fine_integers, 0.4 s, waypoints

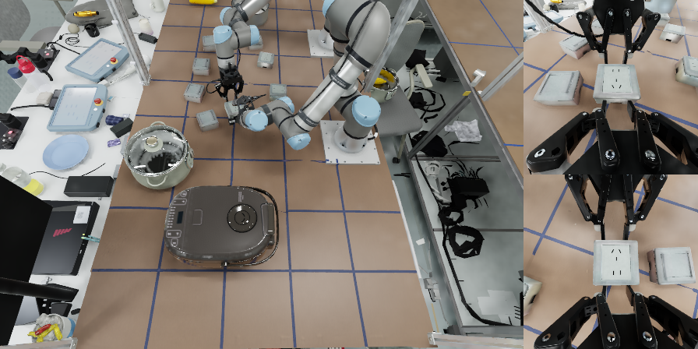R 564 177 63, -9 23 -97, 94 35 0, 43. L 522 281 57, 25 -66 -71, -93 -36 0, 44. Camera 469 1124 1033, -4 -48 -87, -100 0 5
56368,17705,6318,-16686,-24035,-2093,4320,52187,28080,5652,21094,-14509,8665,4396

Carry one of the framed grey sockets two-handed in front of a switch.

58770,18296,5318,-16673,-23992,-2113,4355,54588,28271,4852,21206,-14243,8849,4347
